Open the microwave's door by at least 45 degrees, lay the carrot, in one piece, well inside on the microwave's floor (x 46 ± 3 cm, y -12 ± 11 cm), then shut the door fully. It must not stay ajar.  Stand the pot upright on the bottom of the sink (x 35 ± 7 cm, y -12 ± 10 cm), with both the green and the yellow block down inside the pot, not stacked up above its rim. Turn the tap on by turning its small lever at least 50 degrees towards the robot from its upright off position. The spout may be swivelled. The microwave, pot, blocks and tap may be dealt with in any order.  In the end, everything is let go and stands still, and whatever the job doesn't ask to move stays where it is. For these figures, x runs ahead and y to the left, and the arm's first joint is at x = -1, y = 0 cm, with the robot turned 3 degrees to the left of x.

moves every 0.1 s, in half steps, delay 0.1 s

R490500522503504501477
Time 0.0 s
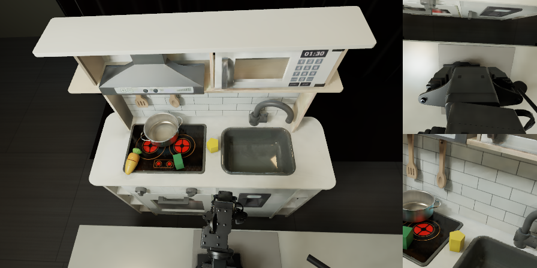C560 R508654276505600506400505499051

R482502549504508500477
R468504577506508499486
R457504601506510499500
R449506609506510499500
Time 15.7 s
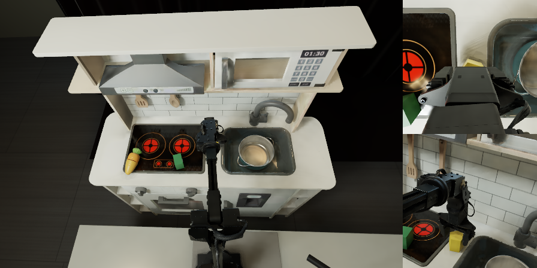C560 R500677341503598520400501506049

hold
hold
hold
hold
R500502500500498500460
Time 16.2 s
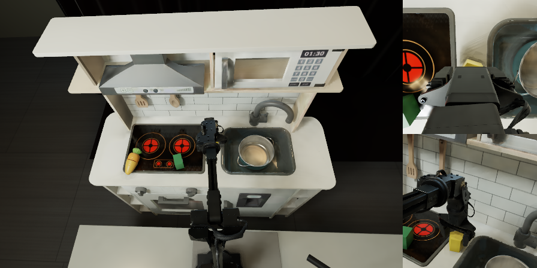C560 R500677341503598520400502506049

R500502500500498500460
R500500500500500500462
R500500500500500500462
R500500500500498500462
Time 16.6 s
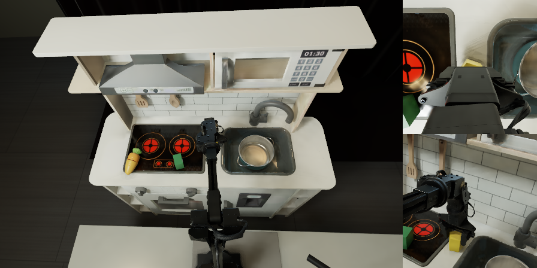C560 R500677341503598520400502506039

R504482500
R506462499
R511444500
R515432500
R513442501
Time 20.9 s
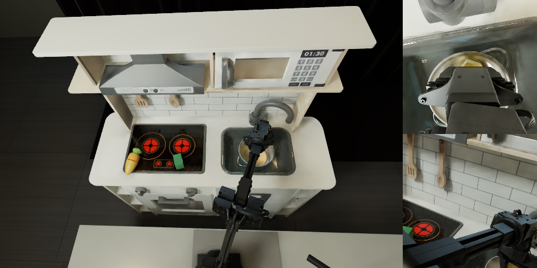C560 R540690345506598517403502522038

R499508498
hold
hold
hold
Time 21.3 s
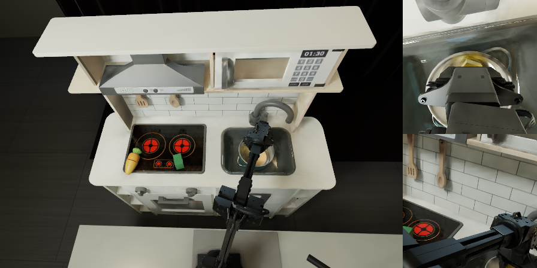C560 R539691345506598517403502522038

R498500501502500499514
R500500500502500499509
R500498500500500500507
hold
hold
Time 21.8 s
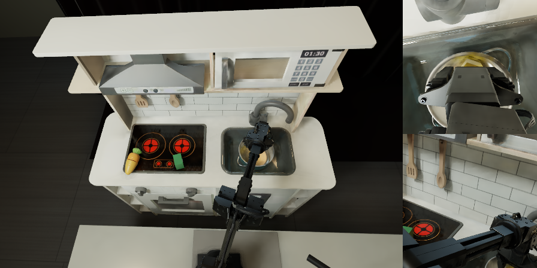C560 R539691345506598517403502522047

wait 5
R500484500
R500468500
R490442498498498501500
R484422498
R454408494499490498500
R426412484495484498500
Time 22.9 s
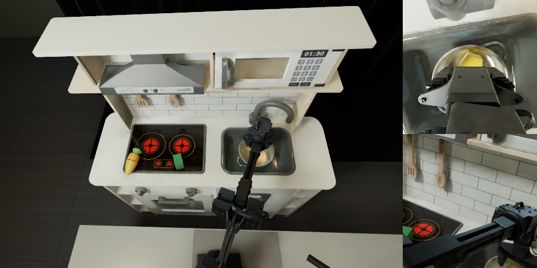C560 R538683343504599513402501522047

R396426482490478498500
R382440479491478499500
R379456476489476500500
R377468472487476501500
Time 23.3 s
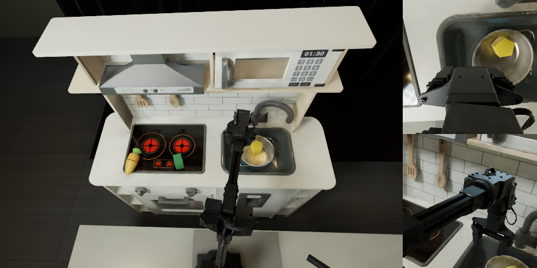C560 R516669338500600506400500507047

R377478472487476501500
R376480471488476503500
R374486469485474504500
R374492469485472504500
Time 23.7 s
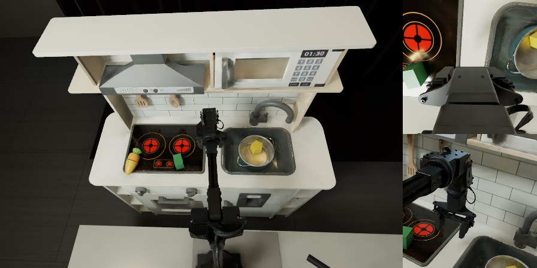C560 R497666334500600498400499494047

R389506474484474498500
R404514478484478494500
R432520484486484493500
R451520488488488492500
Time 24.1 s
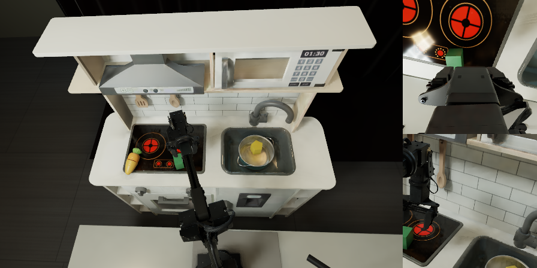C560 R478667328501599488402498479047

R476508495493494494500
R488504498
R495502498
hold
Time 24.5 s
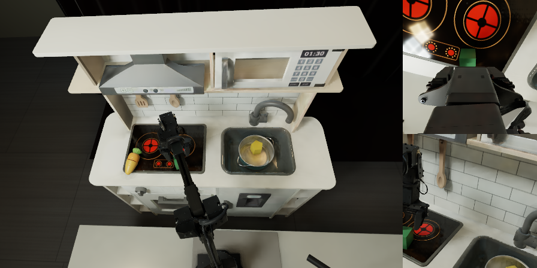C560 R473669327503599484403499475047

hold
hold
hold
hold
hold
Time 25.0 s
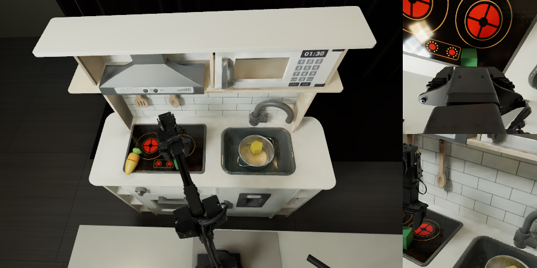C560 R473669327503599483403499475047

hold
R500514500
R501526497
R498530496
R498528496
R499522498
R499518498
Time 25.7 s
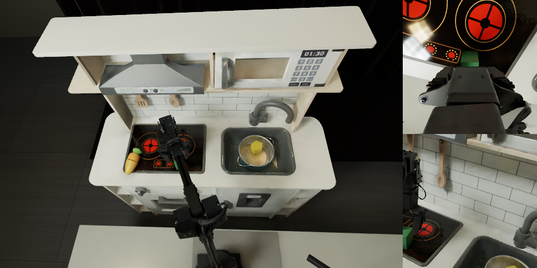C560 R472672327504598483403499475047

R499518498
R499518498
R499518498
R500514500
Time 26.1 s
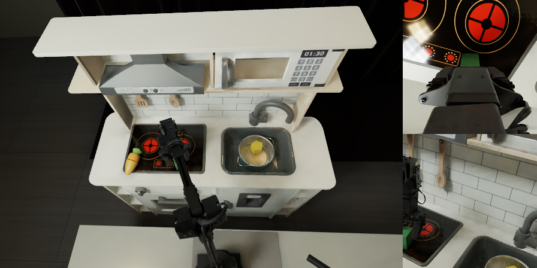C560 R472675327504598483403499475047

R500508500
R500504500
hold
R500504500
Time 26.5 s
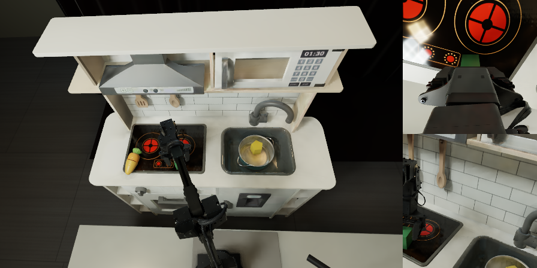C560 R472676326504598483403499475047

hold
hold
hold
hold
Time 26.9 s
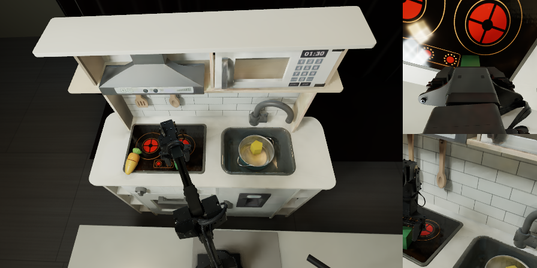C560 R472677326504599483403499475047

R500500500502500499460
R500500500502500499460
R500502500500500500467
R500502500500500500474
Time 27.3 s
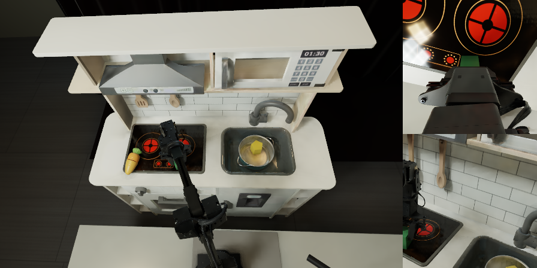C560 R472677326504599484403499475026

R500500500500500500474
R500500500500500500474
R504480500
R509462501
R512446502
R515434500
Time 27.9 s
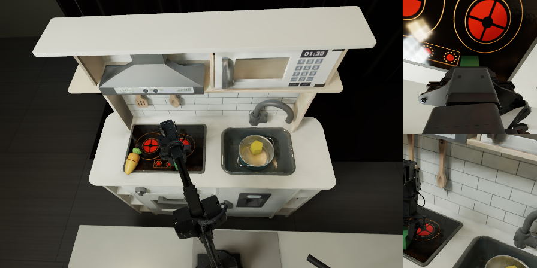C560 R472675326504598482403499475026

R513444501
R512456502
R512474502
R509486501
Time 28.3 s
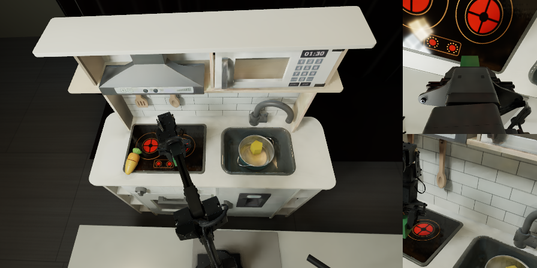C560 R473667326504598482403499475026

R508490499
R509492501
R508492499
R509492501
R506492499
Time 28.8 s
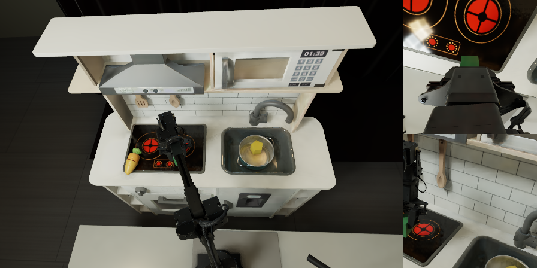C560 R473667326504598482403499475026

R502494499
hold
hold
hold
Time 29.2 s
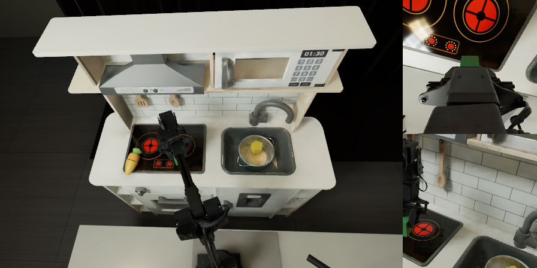C560 R474666326504598482403499475026

hold
R527502502500502500490
R553502506
R591500509503508501490
R614502512503512501490
R627504511502514499490
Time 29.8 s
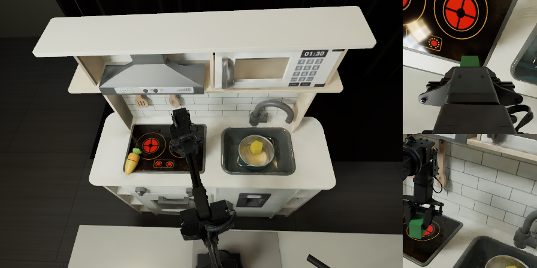C560 R486664327503598483403499476026

R629504512502514499490
R626506509503514501490
R627510511504514498490
R624522514501514497490
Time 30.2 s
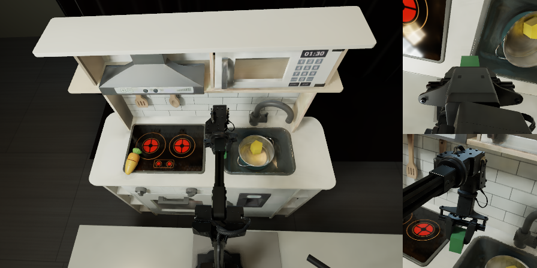C560 R510664328502599483402499483026

R621528518499514498490
R606554520497512499490
R595572518496512500490
R557584510496508500490
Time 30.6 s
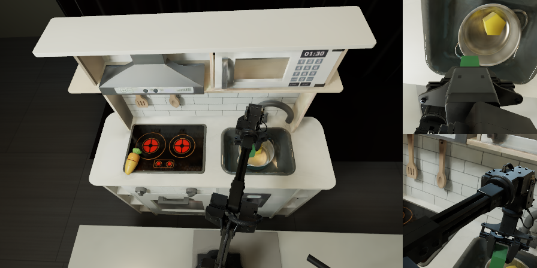C560 R532669331502599483400500490026

R525592507
R506586504
R498584501
R499562498
